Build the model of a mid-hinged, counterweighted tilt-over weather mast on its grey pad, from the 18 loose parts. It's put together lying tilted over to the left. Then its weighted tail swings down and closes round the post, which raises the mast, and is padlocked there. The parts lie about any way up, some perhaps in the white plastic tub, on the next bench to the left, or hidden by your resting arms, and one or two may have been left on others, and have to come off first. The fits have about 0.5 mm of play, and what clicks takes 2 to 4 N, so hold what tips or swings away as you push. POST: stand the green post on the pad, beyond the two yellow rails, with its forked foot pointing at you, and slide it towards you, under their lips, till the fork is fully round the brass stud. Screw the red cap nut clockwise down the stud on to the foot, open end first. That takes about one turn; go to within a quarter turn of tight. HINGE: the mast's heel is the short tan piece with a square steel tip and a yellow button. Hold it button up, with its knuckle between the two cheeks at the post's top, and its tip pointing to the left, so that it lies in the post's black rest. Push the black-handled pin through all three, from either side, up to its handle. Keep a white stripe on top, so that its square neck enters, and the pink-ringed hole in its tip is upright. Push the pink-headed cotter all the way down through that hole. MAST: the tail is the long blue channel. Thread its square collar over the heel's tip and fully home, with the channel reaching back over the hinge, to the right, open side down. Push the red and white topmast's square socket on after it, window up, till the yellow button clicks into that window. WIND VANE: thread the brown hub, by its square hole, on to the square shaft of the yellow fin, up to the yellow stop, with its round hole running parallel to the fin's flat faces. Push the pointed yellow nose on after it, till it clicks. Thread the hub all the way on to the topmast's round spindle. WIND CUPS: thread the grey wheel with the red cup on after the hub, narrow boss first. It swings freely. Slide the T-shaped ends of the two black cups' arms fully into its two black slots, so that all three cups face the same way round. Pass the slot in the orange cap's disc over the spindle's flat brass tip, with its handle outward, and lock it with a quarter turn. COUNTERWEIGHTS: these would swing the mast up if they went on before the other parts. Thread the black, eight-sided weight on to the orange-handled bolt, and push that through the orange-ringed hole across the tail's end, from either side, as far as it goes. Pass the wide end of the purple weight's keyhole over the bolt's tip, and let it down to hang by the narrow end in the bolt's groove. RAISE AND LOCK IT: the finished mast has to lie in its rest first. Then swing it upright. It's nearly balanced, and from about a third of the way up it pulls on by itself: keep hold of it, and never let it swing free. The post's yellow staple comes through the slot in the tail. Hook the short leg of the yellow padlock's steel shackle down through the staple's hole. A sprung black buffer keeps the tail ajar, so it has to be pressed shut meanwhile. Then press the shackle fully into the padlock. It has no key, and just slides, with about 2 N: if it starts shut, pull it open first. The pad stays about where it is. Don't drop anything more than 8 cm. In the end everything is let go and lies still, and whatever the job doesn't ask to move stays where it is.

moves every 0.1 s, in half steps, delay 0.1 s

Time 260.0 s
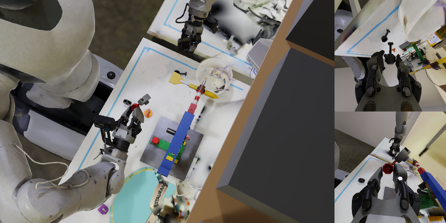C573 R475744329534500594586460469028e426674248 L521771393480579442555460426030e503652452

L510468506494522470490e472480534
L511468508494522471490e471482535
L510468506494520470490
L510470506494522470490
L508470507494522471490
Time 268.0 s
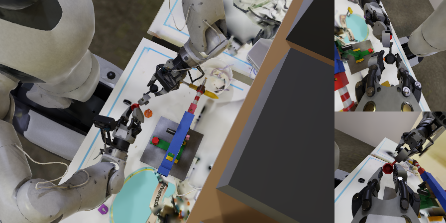C573 R475744329534499594586460469028e426674248 L488738341430556456437479574029e507641410

hold
L504502496
L507502492
L505502493
L505502493e494496474
L507504492e493496468
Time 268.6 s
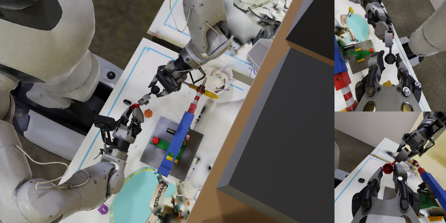C573 R475744329534499594586460469028e426674248 L490738340430556456436479574029e507641409

L506504495
L503500496
L503500496
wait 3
L503500496
L504500496
L504500496
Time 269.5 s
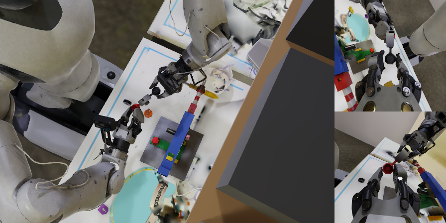C573 R475744329534500594586460469028e426674248 L490739339430557457437478574029e506640405

L503500496e496498488
L503500496e496496488
L503498496
L503498496
L503498496
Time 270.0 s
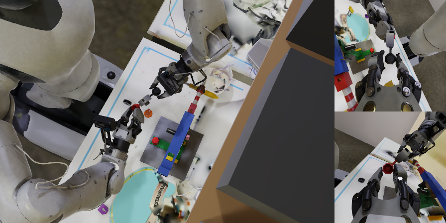C573 R475744329534500594586460469028e426674248 L490739339430556457437478574029e506640404

L503498496
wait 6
L504498498500500500514
L504498498500500500509
L502500499500500500507
R503504496 L496502502
R503504496 L496500502
R503504496 L496500502
R501502497
hold
hold
hold
hold
L520484512
L539470523
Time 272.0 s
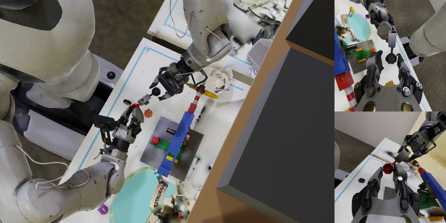C573 R475744329533499594586460469028e426674248 L491738339429556457437478574038e506640404

L554468536499500494506
L551474548500502491506
L537482537e490478503
L529496544502504490500e486474494
L526508565505510484500
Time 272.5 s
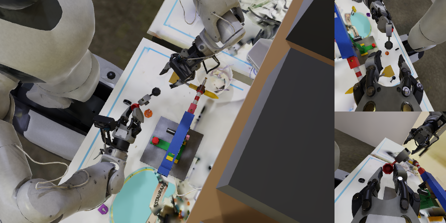C573 R475744329533499594586460469028e426674248 L501732348431559458438481576044e505636410

L526506570503510483500
L517502543502504490500
L515502544502504490500e487480497
L520506562504508485500e484476499
L526508574507510483500
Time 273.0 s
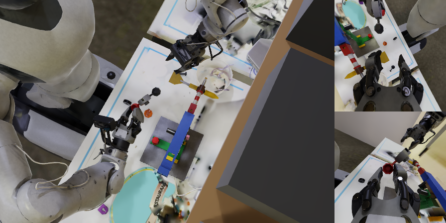C573 R475744329534499594586460469028e426674248 L506733362436569465442487580044e502631413

L515502544504506489500
L515504544502506490500
L521508559502510486500
L524510571504510482500
L515506544503504487500
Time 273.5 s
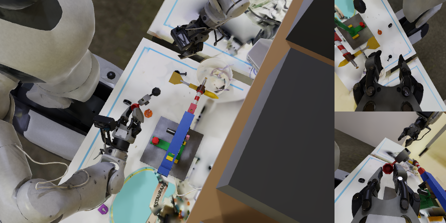C573 R475744329534499594586460469028e426674248 L511735377443578473448491585044e500627417

L513514543502508486500
L517526556504514478500
L514520549504510482500
L508528538503512480500
L509546540506518472500
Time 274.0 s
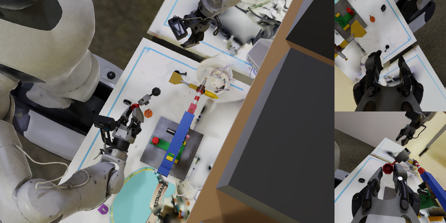C573 R475744329534499594586460469028e426674248 L515740389455587481455497589044e498624420

L499556530508518471500
L496562518508518471500
L489566501506520472500
L483570493505520475500e516520487
L483546493504512485500e515518495
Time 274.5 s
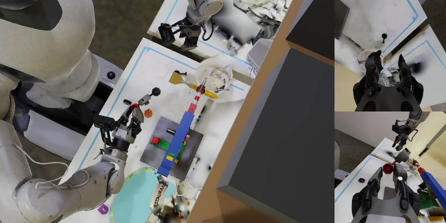C573 R475744329534499594586460469028e426674248 L517756394480598493471501596044e498624418

L479546486503510487500
L485560479503514480500
L477558480505514484500
L477554480504512487500
L479552477504512485500
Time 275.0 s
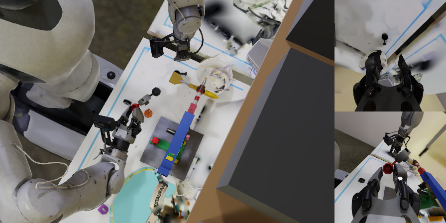C573 R475744329534499594586460469028e426674248 L514769389496600498483502598044e502630412

L478548480504510489500
L481538485503508492500e516536478
L488524490502504495500e511524490
L489520492501504497500
L492522493502504495500
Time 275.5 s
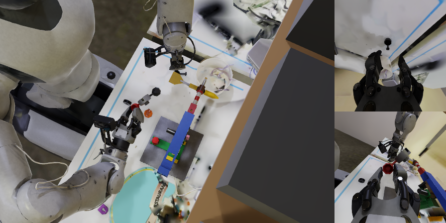C573 R475744329534499594586460469028e426674248 L511778385506600500490501600044e505638405

L494520492502504495500
L494516492
L496514493500502496500
L497514495
L491514496501502497500
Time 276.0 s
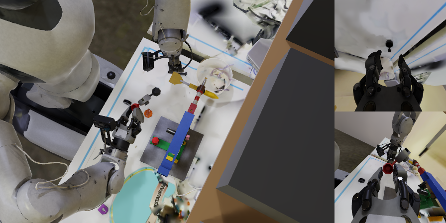C573 R475744329534499594586460469028e426674248 L510781383511599501493500600044e506642401

L494514496
L496510496
L499504498
hold
hold
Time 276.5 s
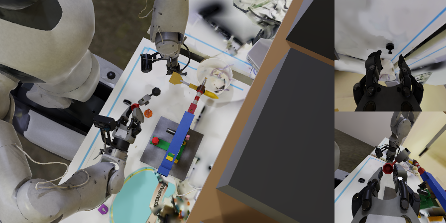C573 R475744329534499594586460469028e426674248 L509783383512599501494500600044e506644399

hold
L504524498499500498500
L508542498
L503532501
L504528500502502499500
L506530499
L503530501
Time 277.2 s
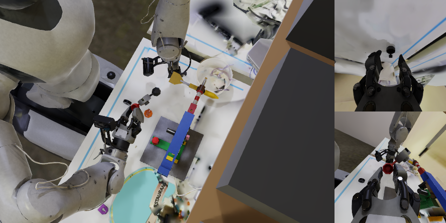C573 R475744329534499594586460469028e426674248 L511791382513599501495500600044e508651397

L503524501
L503520501
L503516501
L503516501
L503510501e505512509
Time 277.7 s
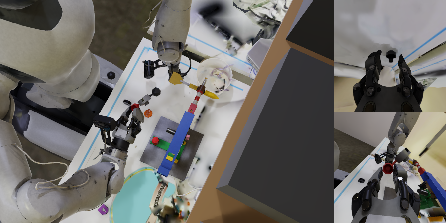C573 R475744329534499594586460469028e426674248 L511796382513599501495500600044e509656396

L501510502e505512509
L503512501
L503512501
L501506502500500500460
L498504501500500500460
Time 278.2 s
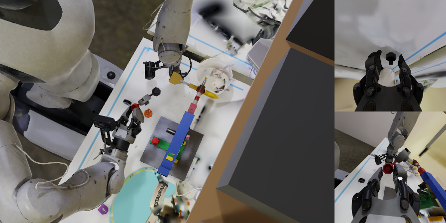C573 R475744329534499594586460469028e426674248 L512798382514599501495500600031e509658397

L500502500500500500469
L500502500500500500473
L498502501500500500473
L498502501500500500473
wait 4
L498472501
L501444502
L512414501502496508490
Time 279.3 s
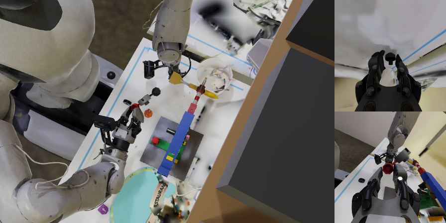C573 R475744329534499594586460469028e426674248 L511795382513599501495499600028e509655398

L517400503505492515490
L529390499506490517490
L529388499507488519490e475420553
L536386500507488519490e473432554
L535386494505488520490
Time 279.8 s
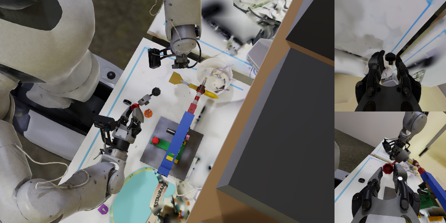C573 R475744329534499594586460469028e426674248 L514770384495599509488490599028e504635406

L528386488505486520490
L522388486505484522490
L508396476501482524490
L496406466499480525490
L478422457496480527490
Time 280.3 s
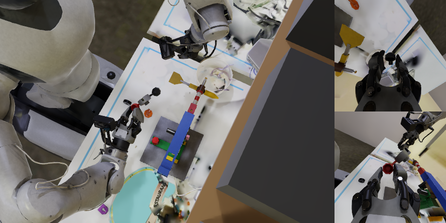C573 R475744329534499594586460469028e426674248 L516742380469595511477482596028e497624410

L469436448493478526490e481484471
L460454448492478524490e479484463
L464466455494482519490
L469476464496486513490
L464482460494486514490
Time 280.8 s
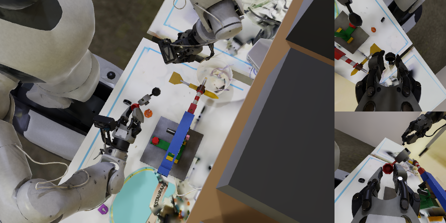C573 R475744329534499594586460469028e426674248 L506729368448586498464481591028e494621405

L453484452491484518490e484492468
L453488456492484515490e479490459
L459492463496484513490
L455490455492484515490
L453490456492484515490
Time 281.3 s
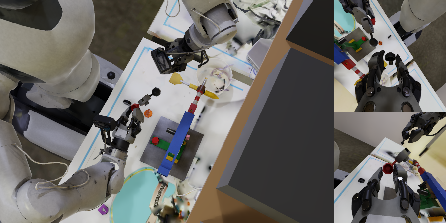C573 R475744329534499594586460469028e426674248 L495725355438577483454482587028e491620400

L449492456493484517490e485496470
L448492455491484518490e482498464
L452494459494486514490
L458492461494486514490
L460492462493486513490
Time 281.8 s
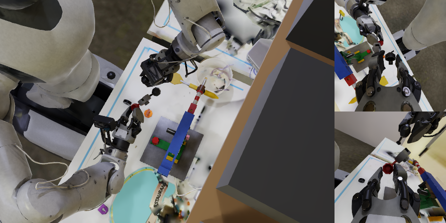C573 R475744329534499594586460469028e426674248 L483723343431565468444481580028e489620394

L466494468495488512490
L470496477496492509490
L480498483496496506490
L493502486500498504490
L503502483499498503490e495508478
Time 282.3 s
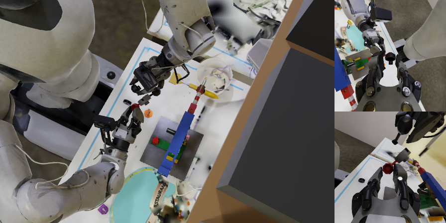C573 R475744329534499594586460469028e426674248 L476722336429558459439479577028e488621392

L504502482e493506477
L507504487500498500490
L505502488
L505502488499498503490
L505502488
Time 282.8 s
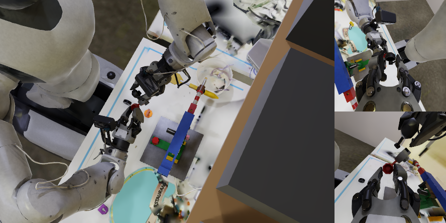C573 R475744329534499594586460469028e426674248 L477722332429556458439479576028e487622388

L504500489e494504483
L502500495e490500485
hold
hold
hold
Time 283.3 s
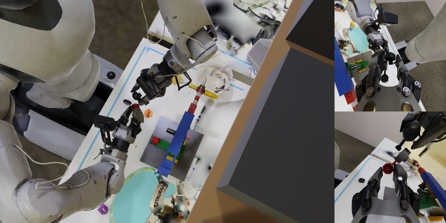C573 R475744329534499594586460469028e426674248 L477723330428556458439479576028e487623386

hold
L503496501496504500490
L504496503489510501490
L503498501491506500490
hold
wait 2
